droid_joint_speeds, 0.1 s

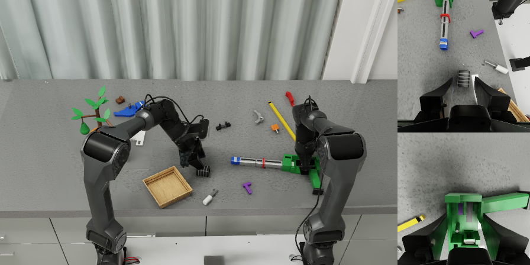R joints 4 91 -57 -9 64 109, 266 -297 24, -2 -14 -99, -99 16 0, 58. L joints -30 94 -69 -34 63 86, 248 37 68, -8 -49 -87, -99 16 0, 39. Camera -653 64 1065, 71 -2 -70, -2 -100 0

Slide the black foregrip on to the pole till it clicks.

[0.00, 0.00, 0.00, 0.00, 0.00, 0.00, 0.82, -0.06, 0.22, 0.13, -0.09, -0.21, 0.34, 0.48]
